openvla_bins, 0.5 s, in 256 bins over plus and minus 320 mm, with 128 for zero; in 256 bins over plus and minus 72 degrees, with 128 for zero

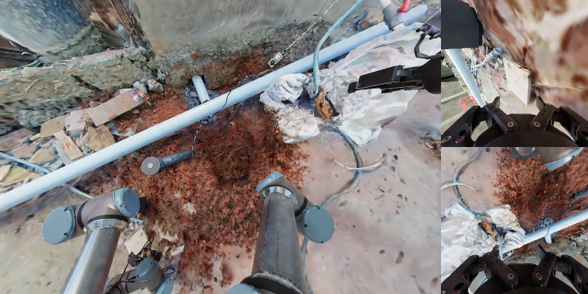R 386 -155 327, -2 -20 98, -100 -1 -2, 88. L -492 640 732, -80 1 60, 46 65 60, 87. Camera 1029, 0 -27 -96

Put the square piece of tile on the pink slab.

128 128 128 128 128 128 255 117 127 137 134 129 128 254
